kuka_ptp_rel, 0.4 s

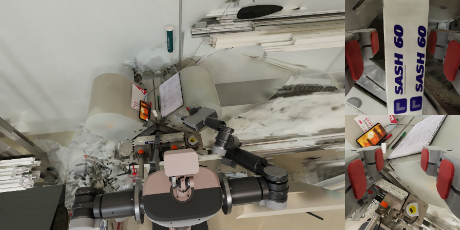R joints -43 113 -153 122 -2 -122 -138, 517 -70 390, 70 37 -62, 47 -88 0, 70. L joints -87 -104 145 -31 124 58 -52, 548 92 26, 96 -20 -21, -21 3 -98, 88. Camera -197 33 1428, 56 -3 -83, -10 -99 -3

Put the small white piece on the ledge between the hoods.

R: GRIP(70.7)
L: PTP_REL {A1 4.31, A2 1.20, A3 1.03, A4 -4.36, A5 0.20, A6 1.38, A7 2.57}
L: GRIP(90.2)
